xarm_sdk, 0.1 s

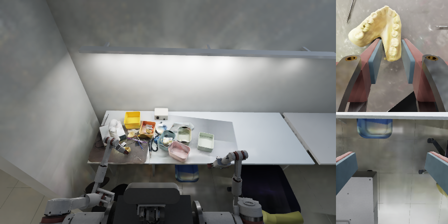R 397 -406 132, 24 1 -97, 2 -100 -1, 78. L 572 277 40, 26 -21 -94, -63 -77 0, 24. Camera -105 -30 1217, 70 -3 -72, -1 -100 3
right.set_servo_cartesian([396.6, -405.6, 131.6, -179.7, -14.0, 1.0])
right.set_gripper_position(850)
left.set_servo_cartesian([572.2, 276.8, 40.5, -179.8, -19.7, -39.4])
left.set_gripper_position(261)

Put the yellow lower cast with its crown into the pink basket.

right.set_servo_cartesian([396.6, -405.5, 131.6, -179.6, -14.1, 1.0])
left.set_servo_cartesian([573.2, 277.0, 55.7, -180.0, -20.3, -38.9])
left.set_gripper_position(0)
